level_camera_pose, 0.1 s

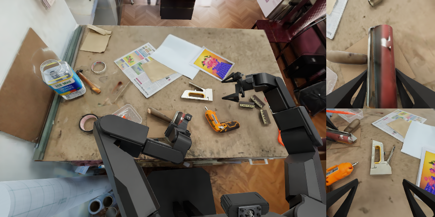R 348 674 403, -76 64 10, 13 0 99, 99. L 88 730 202, -2 84 54, 89 27 -38, 54. Base. Camera 765, 3 92 39, 100 -4 0
R587669351424564510513500599099 L522682300498584554589527462054 B500500500

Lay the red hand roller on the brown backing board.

R587669351424564510513500599100 L522683301497584554589527462020
